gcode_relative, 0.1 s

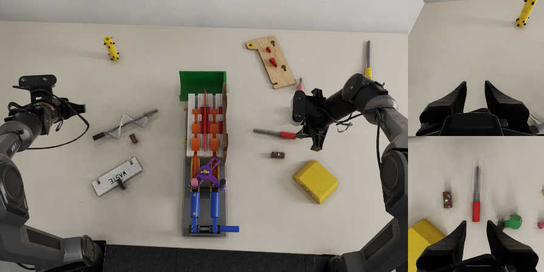R 349 -221 62, 3 31 -95, 99 -11 -1, 31. L 372 428 90, 57 23 -79, 18 -97 -15, 29. Camera -3 12 840, 38 3 -93, 5 -100 -1

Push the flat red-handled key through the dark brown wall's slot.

T1 G91 G1 X0.0 Y0.0 Z0.0 A0.0 B0.0 C0.0 S32.0
T2 G91 G1 X-4.6 Y1.7 Z-2.2 A-2.2 B0.6 C3.4 S28.5
